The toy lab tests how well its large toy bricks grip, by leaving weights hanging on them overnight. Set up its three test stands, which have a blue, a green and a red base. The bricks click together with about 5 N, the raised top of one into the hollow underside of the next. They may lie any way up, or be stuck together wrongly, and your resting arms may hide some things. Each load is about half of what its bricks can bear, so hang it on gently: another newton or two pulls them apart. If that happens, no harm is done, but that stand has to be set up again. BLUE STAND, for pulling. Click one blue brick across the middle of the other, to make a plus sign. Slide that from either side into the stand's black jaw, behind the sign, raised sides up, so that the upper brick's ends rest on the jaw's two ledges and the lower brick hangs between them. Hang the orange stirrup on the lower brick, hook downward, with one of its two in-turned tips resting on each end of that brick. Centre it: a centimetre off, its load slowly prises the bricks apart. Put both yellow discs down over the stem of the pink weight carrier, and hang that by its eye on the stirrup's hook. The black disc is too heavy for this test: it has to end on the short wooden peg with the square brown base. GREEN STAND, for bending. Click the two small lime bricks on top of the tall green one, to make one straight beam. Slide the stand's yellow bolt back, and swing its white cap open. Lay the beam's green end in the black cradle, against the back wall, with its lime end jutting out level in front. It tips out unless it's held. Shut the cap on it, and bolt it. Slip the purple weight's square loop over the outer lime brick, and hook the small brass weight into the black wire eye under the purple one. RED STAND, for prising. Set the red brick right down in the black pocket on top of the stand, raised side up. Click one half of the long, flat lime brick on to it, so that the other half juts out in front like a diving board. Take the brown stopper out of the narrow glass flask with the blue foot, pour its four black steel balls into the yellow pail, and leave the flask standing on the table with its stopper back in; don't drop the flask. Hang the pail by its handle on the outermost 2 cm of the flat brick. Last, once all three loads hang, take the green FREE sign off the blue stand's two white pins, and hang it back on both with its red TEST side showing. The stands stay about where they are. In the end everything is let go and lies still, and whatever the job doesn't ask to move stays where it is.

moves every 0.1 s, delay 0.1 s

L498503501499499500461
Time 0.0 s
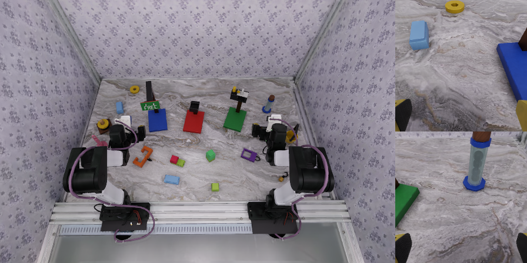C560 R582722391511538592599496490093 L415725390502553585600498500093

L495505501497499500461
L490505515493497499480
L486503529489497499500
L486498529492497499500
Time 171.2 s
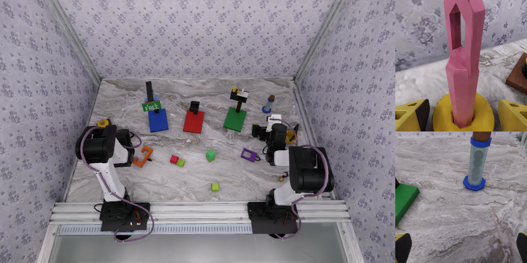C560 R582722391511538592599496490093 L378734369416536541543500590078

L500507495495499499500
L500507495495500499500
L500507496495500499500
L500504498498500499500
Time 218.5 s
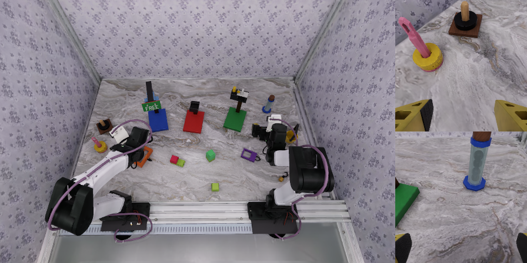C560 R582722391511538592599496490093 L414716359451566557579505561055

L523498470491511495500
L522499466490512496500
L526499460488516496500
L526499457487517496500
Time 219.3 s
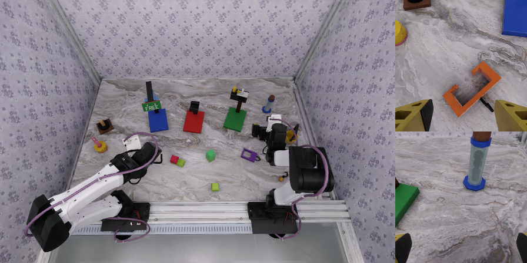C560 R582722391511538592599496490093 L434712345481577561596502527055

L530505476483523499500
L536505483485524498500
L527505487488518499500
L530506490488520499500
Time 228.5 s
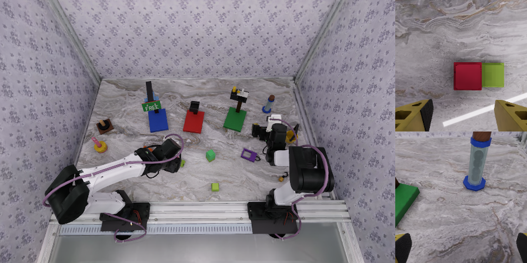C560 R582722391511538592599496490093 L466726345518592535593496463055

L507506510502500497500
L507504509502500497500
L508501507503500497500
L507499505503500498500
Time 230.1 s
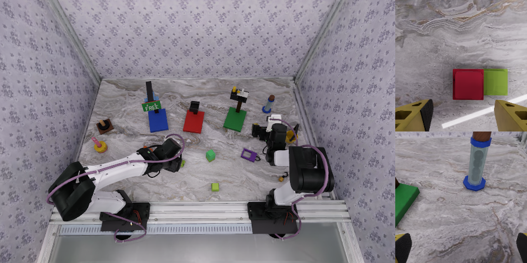C560 R582722391511538592599496490093 L466729347518592536593496463055

L504498503
L504498503
L503499502
L503499502
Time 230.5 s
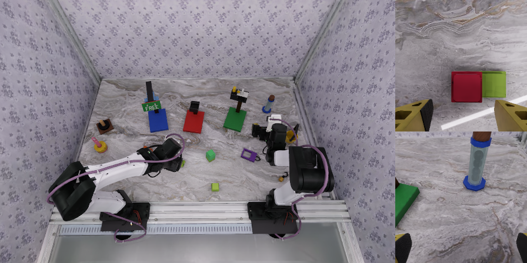C560 R582722391511538592599496490093 L467729348519591536593495463055

L503498502
L503499502
L503499502
L503499502
L503498502
L502498502
L502498501
L502498502
L502498502
L502498501
L502498501
L502498502
L502498501
L502498501
L502498501
L502498502
L502498501
L502498502
L502498501
L502498502
L502499501
L502498502
L502498501
L502498501
L502499501
L501499502
L501499502
L501499501
L502499501
L501499501
L501499501
hold
L502499501
L501499501
L501499501
L501499501
L501499501
L501499501
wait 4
L502503502
L504507503
L504509504500500501500
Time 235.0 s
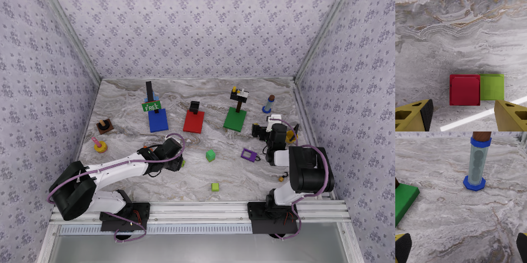C560 R582722391511538592599496490093 L468729348520591537593495463055

L503507503
L502506503
L503506504
L503508504
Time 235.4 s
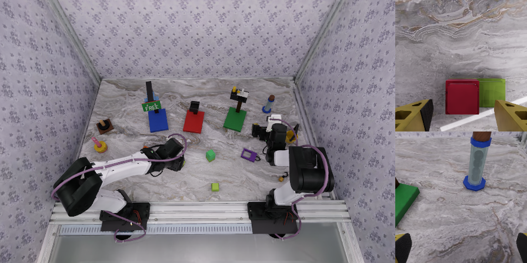C560 R582722391511538592599496490093 L469731349519591537593495463055

L503509503499500501500
L502507502
L501504501
hold
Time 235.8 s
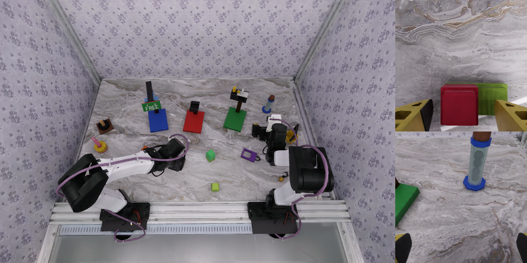C560 R582722391511538592599496490093 L469734350518592536593496463055

L501500501500500500465
L500500501500500500465
L500500500500500500483
L500500500500500500490
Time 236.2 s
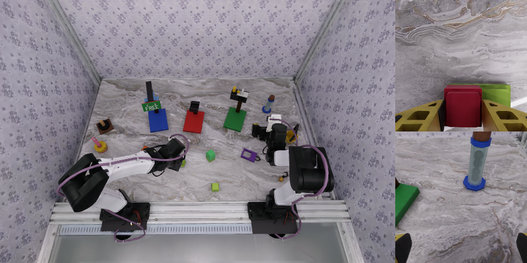C560 R582722391511538592599496490093 L470734350518592536593496463031

L500500500500500500490
L500500500500500500490
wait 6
L493501499500499503490
L487503499500498506490
L485504496500499511490
L485506493500499516490
L484507491500498518490
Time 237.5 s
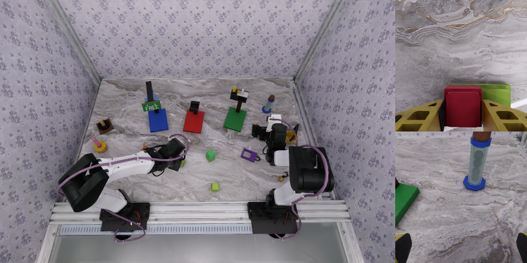C560 R582722391511538592599496490093 L469734350517591537593498464031

L484507490500497520490
L483508489499497520490
L483509488498498521490
L484508489498498520490
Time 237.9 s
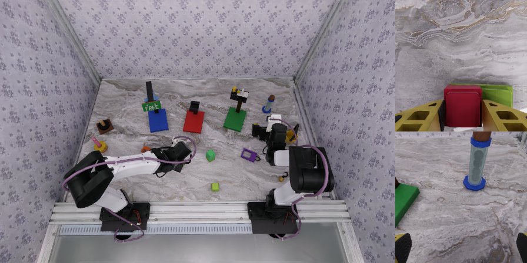C560 R582722391511538592599496490093 L469733351506591542593511464031

L484508489499498520490
L485507489499498519490
L486507490499498519490
L487506490499498519490
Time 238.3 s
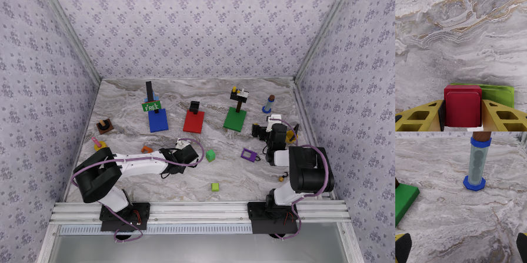C560 R582722391511538592599496490093 L470732350492588547590526465031

L488506490500498519490
L489506491500498518490
L490505491500498517490
L491505492500498517490
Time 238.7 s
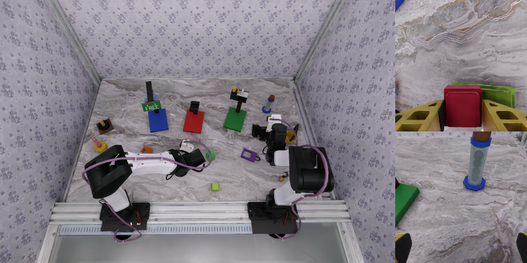C560 R582722391511538592599496490093 L470731350482585550586538467031

L492505492500498517490
L491506492499498513490
L490506492498498509490
L495509491495499503490
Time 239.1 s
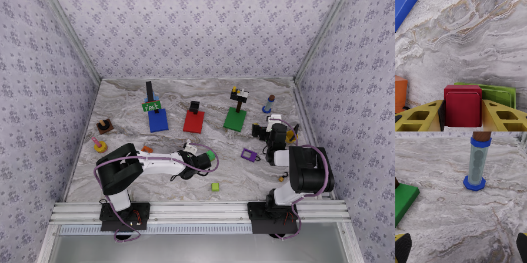C560 R582722391511538592599496490093 L471730350473580554581549469031

L500512491493500501490
L500512491493500501490
L500511491493500501490
L499511491493500502490
L499511491493500502490
L499504494496500501490
L500497498499500500490
L500495499501500500490
L501493500501500500490
L496493498500500502490
L492493497499500504490
L494489499501500504490
L494484501502500503490
L494479500502500503490
L494474500502500503490
L488481498499499504490
L481490495496498505490
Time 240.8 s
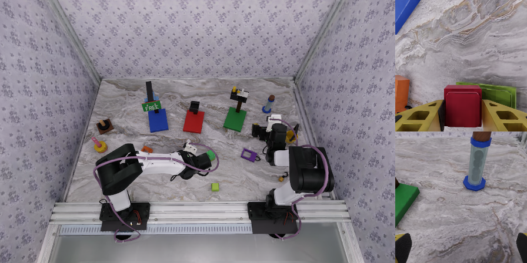C560 R582722391511538592599496490093 L471729350473580554582549469031

L480488495495498502490
L482483494494498499490
L487483497497499498490
L491488498499500498490
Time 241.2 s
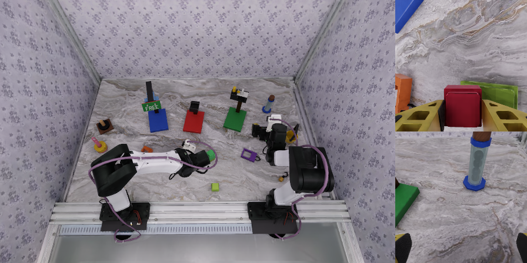C560 R582722391511538592599496490093 L470726350476582552584545469031

L490490497496500496490
L489487497494500492490
L490485499496500492490
L493488498498501495490
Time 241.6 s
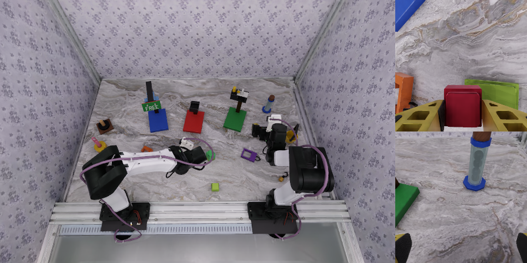C560 R582722391511538592599496490093 L469723351482585549588536469031

L497496496498502500490
L499500496498502502490
L501499496498502502490
L504499497499503502490
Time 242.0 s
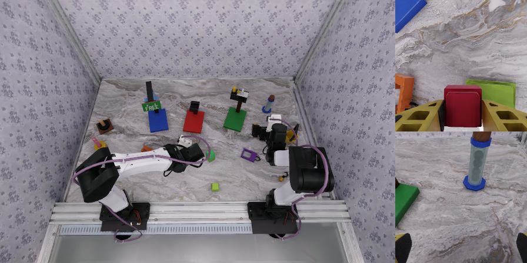C560 R582722391511538592599496490093 L469722350484586549588534468031

L504499498499502502490
L503498498
L502498498
L502497499
